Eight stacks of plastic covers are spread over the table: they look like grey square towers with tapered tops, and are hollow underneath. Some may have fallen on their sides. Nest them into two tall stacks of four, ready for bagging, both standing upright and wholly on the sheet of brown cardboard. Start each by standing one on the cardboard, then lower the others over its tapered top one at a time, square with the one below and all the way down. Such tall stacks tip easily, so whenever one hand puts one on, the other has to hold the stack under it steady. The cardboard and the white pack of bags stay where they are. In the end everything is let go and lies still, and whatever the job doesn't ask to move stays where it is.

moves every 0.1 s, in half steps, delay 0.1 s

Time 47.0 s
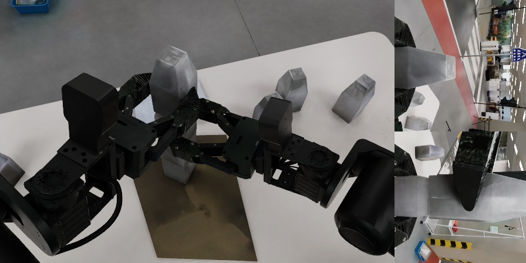C560 R483637336414517548549500587048e603622246 L491614338547526585587501451048e414605212

L500512500
L500510500498500500518
L500508500498500500518
L500506500498500500515
L500504500500500500507
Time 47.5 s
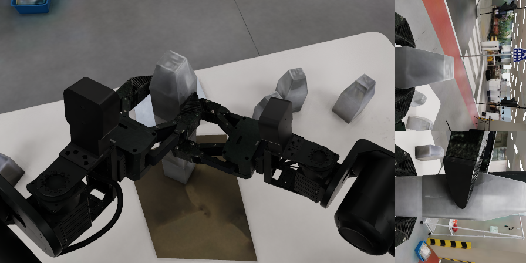C560 R483637336414517548549500587048e603622246 L491615338547526584587500451062e414605212

L500504500
L500504500
hold
hold
hold
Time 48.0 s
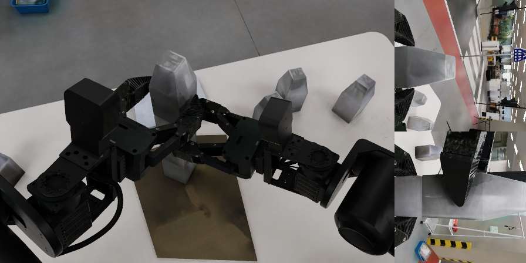C560 R483637336414517548549500587048e603622246 L490616338547526584587500451066e414605211

R500500500500500500538 L486500476500500500519
R500500500500500500537 L471500449500500500519
R518500491500500500532 L456504445498494500515
R535500481500500500516 L451506448498490500506
R546502477500500498505 L445514465496480499500
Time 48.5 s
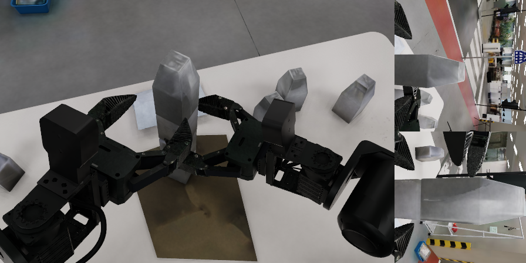C560 R485637335414517548549500587082e605621245 L484617329545527585589500454084e409604203

R546502477 L437522478494472499500
R546500477 L439526489494468499500
R546502477 L436528496494466499500
R548504479500502500500 L439528499494466499500
R551506484500504500500 L437526500494464499500
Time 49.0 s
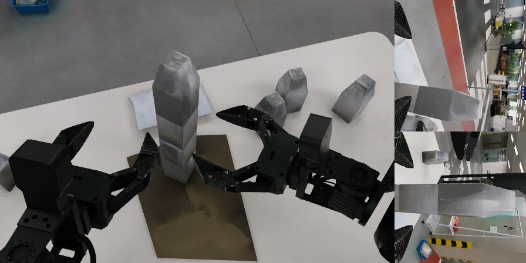C560 R496637329414517548549500587085e616619238 L467623326520531593598498480085e407604195

R551512496498510498500 L439526499494464497500
R552514506498512498500 L439526501494464497500
R547516513498514500500 L437530500494464497500
R545520523496518497500 L437528502496464497500e530534501
R541520524496518497500 L435530502496464497500e534536503
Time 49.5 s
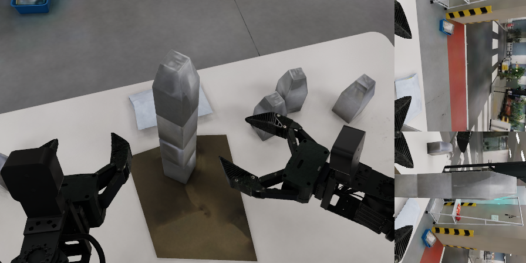C560 R508639329419518556557500582085e622616233 L451631326488536593599496514085e412610194

R540518526498518498500 L435530500494464497500
R540518528498518498500 L433530500494464499500
R540520528496518497500 L435528502496462499500
R540520528496518499500e493512483 L435528502498462500500
R540520528498520500500e489514482 L435528502498464498500
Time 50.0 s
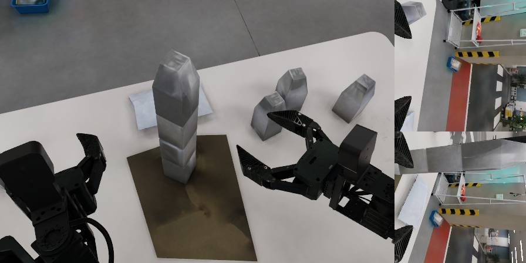C560 R518644336429521568569500572085e623617230 L434639326459540582589497546085e420618197

R540520528498520498500 L433530502496464497500
R540520526496518497500 L433528502496462499500
R540520528496518497500 L435526504498462500500e552522532
R540522528498518498500 L435528504498462500500e557522535
R536520526498518500500 L439532501498464500500
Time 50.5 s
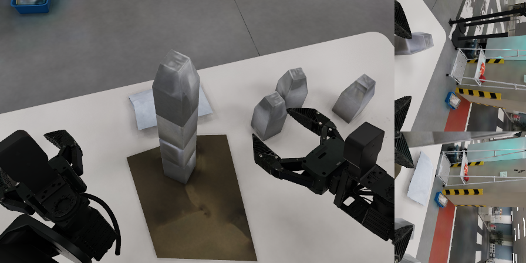C560 R528648344442523578580500560085e621619227 L417647326435542563569498573085e431623204

R533516521498516500500 L449526500500470500500
R526512518498512500500 L459520502500476500500
R515508510498506500500 L475508502500486500500
R517508511498506498500 L480506501500490500500
R520508515498510498500 L478506501500488500500
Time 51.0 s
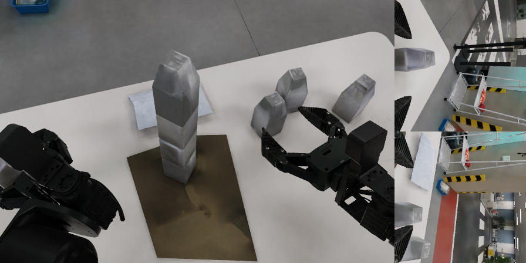C560 R534651348450524583586500552085e619620226 L408653326423542548552499585085e439625211

R520508515500510500500 L478508501500488500500e524502518
R514506512500508500500 L481502503500490500500e522502516
R517506511500506500500 L484506500500490500500
R515504510498506500500 L484506500500490500500
R515504510498506500500 L486504500500492500500
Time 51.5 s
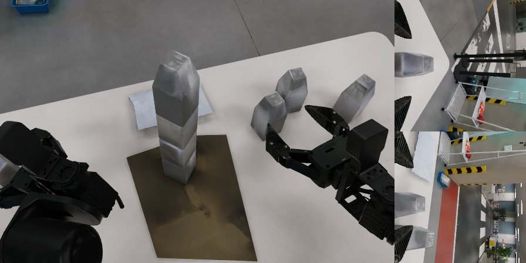C560 R538653351456525586589500546085e618621226 L404655325419542541545500589085e443625214

R513504510500506500500 L484502502500492500500
R509502507 L488500500500494500500
R505500505 L494496501
R504498503 L496494501
L496494501
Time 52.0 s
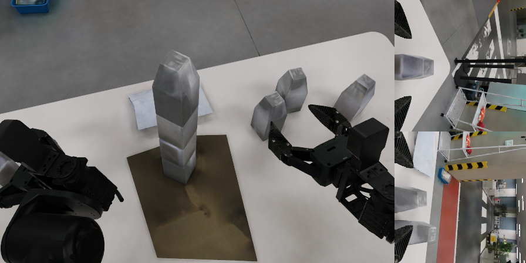C560 R540654352458526587590500543085e618621226 L402657325418543537541500591085e445624216

L496494501
L496496501
L496496499
L498498500
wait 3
R494522513500496500500 L489522506
R490544527500492500500 L478544511500502500500
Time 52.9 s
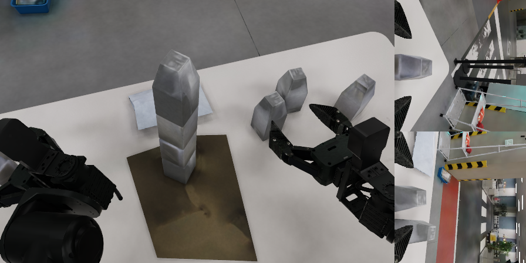C560 R540654353458525587590500544085e617622227 L401657326417542537541500591085e445624217

R487558530498492500500 L472558510
R487556530498492500500 L472556510498502500500
R486552528 L474550510
R488544524 L476542509
R485534518 L483534507
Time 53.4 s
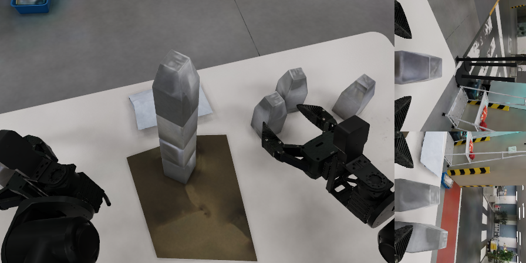C560 R538667360453526585587500548085e610624232 L395669329418543539542500591085e446623220

R490518511 L491518505e492488513
R493516507 L491514503e490488513
R493518507 L489512506
R491520507 L493518505
R491514507 L495516505
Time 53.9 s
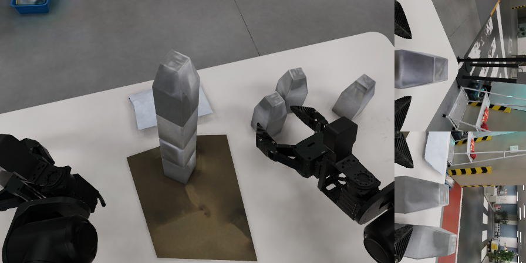C560 R536672363453526585588500548085e605626235 L391675330418543538542500591085e446620223

R493512507 L495512505
R493514505 L495512503
R493514505 L495512503
R493510503 L498508502e494490511
R494504501500498500460 L498504502500500502460e489490506
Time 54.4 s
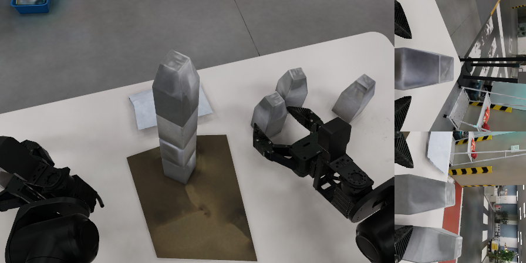C560 R536676364453526585588500548085e602626237 L390678331418543538542500591085e447619226

R494500501500498500460 L497496504499502504460
R496500499500498500460 L500500502500502502460
R496500499500498500473 L500500500500500500477
R498502500500500500488 L502502500500500500491
R498502500500500500490 L502502500500500500491
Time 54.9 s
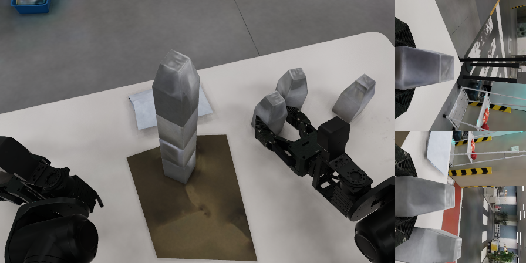C560 R535675365453525584587500549048e601626237 L389678331418542538542500591048e446618227

R498502498500500500490 L502502500500500500491
R498502498500500500490
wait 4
R497458495500496500490 L504468499500506500490
R495414491 L508436499500508500490
R497396495504494501490 L512438498502514500490
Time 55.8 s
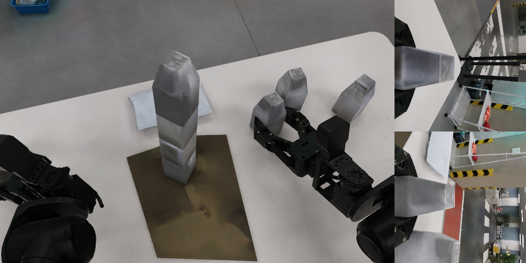C560 R534672363452527583587501550048e603626237 L390674331419543539544501590048e443618224

R493410491502492500490 L524460500500518498490
R494424489500492498490 L524474491498518500490
R491420491502492498490 L526476492500516500490
R493420491502492500490 L528482490500516500490
R493420491504492501490 L530486492500516500490
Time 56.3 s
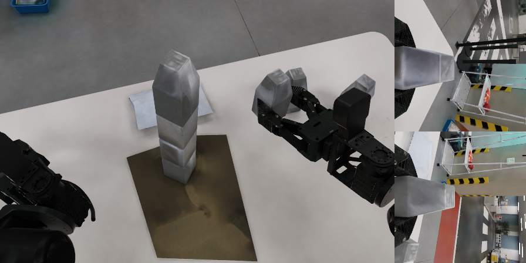C560 R531651360446527580583500556048e614620237 L396666330426544551557500582048e433620214

R493420491504492501490 L530486492500514500490
R492422487502492500490 L531488493500514500490
R494420489502494500490e515486506 L532488491498516500490
R493424477502492500490e518486499 L532488491498516498490
R490430462502490500490 L534486491500518500490
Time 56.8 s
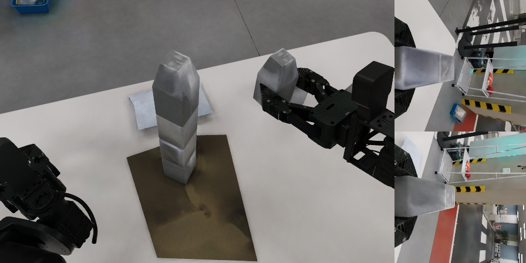C560 R529634356441527576579500561048e620616238 L405663328434545560568501574048e428620207

R493448465502492500490 L530490492500514500490
R495466457502492500490 L534490489500516500490
R497482443502492500490 L542486490500520500490
R496494435500492498490 L545486487500522500490
R496500433500492500490 L547486487500522500490
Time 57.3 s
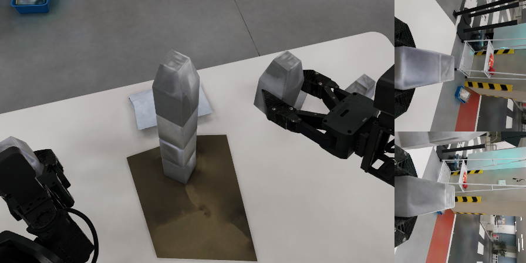C560 R527625344435526572574500567048e626612234 L414660327445546570579500562048e422618201

R497502431500492500490 L547486487500522500490
R497508431500492500490 L548484489500522500490
R497506431500492500490 L547484487500522500490
R497506431500492500490 L547484487500522500490
R495506430500492500490 L545486487500522500490
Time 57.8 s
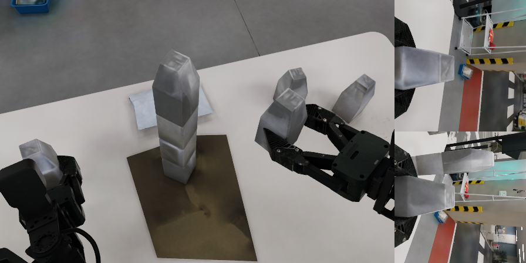C560 R526626327431526567570500572048e633609224 L427657324461547579589500545048e417615195

R493510430500492498490 L546486489500522500490
R488520435500490498490e510494459 L547486487500522500490
R485528441500490500490e504500462 L549484487500522500490
R481540455500492502490 L547484487500522500490
R475552464498490502490 L546484489500522500490
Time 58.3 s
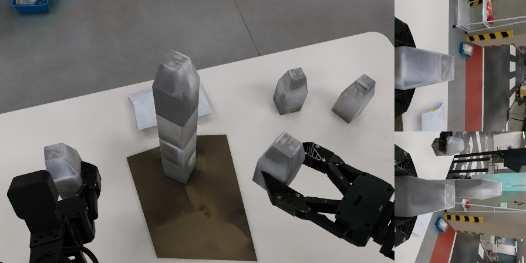C560 R523631312426526562564499577048e636607214 L439654321478547585597499526048e412612192

R473562480498492502490 L544484489502522502490e490492486
R471560491500492500490 L546482489502522502490e492492487
R470558495500492500490 L544482489502522500490
R472556500500492502490 L542480490502522500490
R470558499500494502490 L542482488502522500490
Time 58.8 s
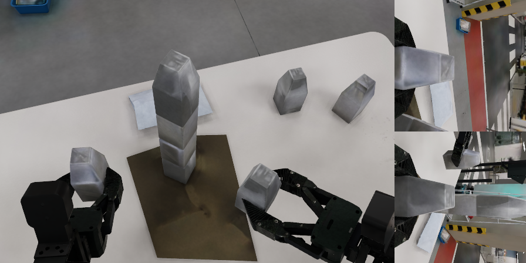C560 R517647307421526556558499582048e631612213 L452651318496547588600499505048e410609189

R470558499500494500490 L546480489502522500490
R468556499500492502490 L544482491502522500490
R467554501500492502490 L546480491504522501490
R462552500500494500490 L544480491504520503490
R456546499500494500490 L546482489504522501490
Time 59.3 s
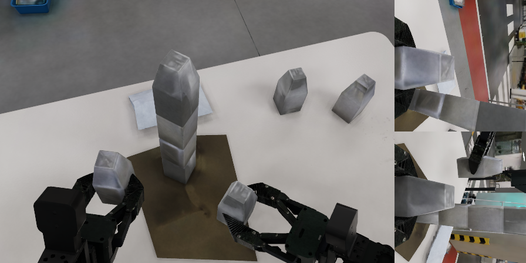C560 R509663307418527551553500585048e622620215 L464648315514546588599499485048e407606189

R444530497 L546480491504522501490
R438518498502496502490 L542482490502520500490
R439508499 L546480491504520501490
R447506500 L544482491504518501490
R463510502 L548486489502518500490
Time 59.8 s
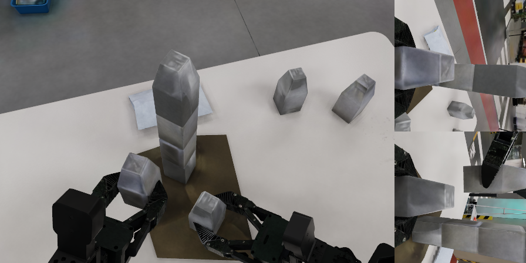C560 R496670305416526548550499587048e612626218 L476645312531544584594499466048e406604190

R475514502 L548486491504516501490
R490516502 L548488491504514501490
R495514503 L550492490502512500490
R499506504 L531492495502506500490
R497500504 L527492496502504498490
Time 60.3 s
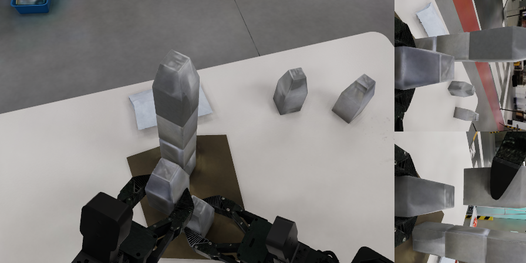C560 R492675305416526548550500587048e607629219 L488644309541544580589500455048e407605192

R500502502 L527496494
L531496493
R500502502 L525496494502504500490
R500504502 L521496495
R500504500 L516496498e510512502
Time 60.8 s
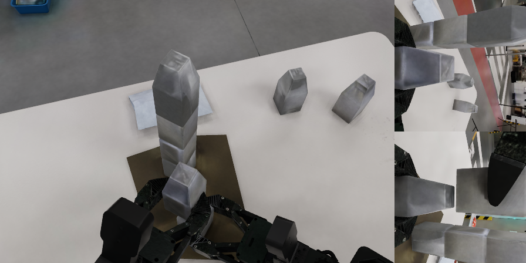C560 R491675306416525548550500587048e606629219 L495644308543543579588500452048e409608194

R500504500 L516494498e512514502
R502506500 L512494498
R502506500 L512494498502502500490
R502506500 L510496498
R502506500 L506496499
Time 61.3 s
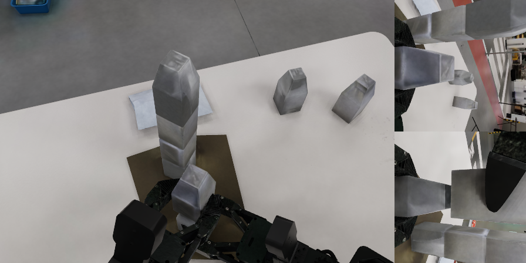C560 R491675306416525548550499587048e606629219 L498644307544543579587500451048e411610194

R502506500 L502494500
R502506500 L500494502
R502506500 L500494502
R502506500 L500494502
R502506498 L500496502
R502506498
R502506500
